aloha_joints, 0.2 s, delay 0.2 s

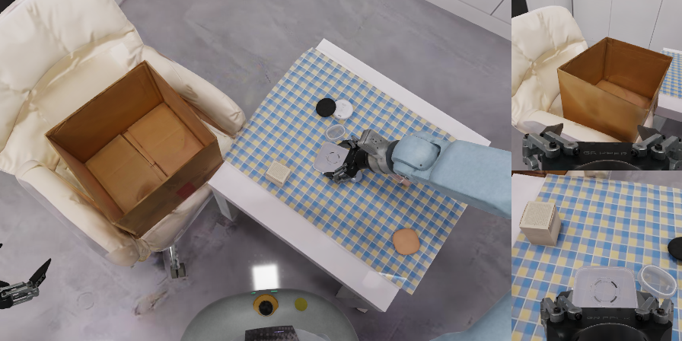R joints -128 -38 59 99 79 -10 -11, 490 -216 17, 30 41 -86, 84 -54 3, 85. L joints 132 -51 -111 -122 -55 33 50, 294 454 257, 75 -32 -59, -38 -93 2, 104. Camera 171 18 1075, 28 -3 -96, -10 -99 0
[2.309, -0.887, -1.941, -2.121, -0.962, 0.571, 0.864, 1.00, -2.238, -0.662, 1.032, 1.726, 1.375, -0.183, -0.198, 0.82]

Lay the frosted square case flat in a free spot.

[2.309, -0.887, -1.941, -2.121, -0.962, 0.571, 0.864, 1.00, -2.228, -0.658, 1.030, 1.730, 1.378, -0.190, -0.205, 0.42]
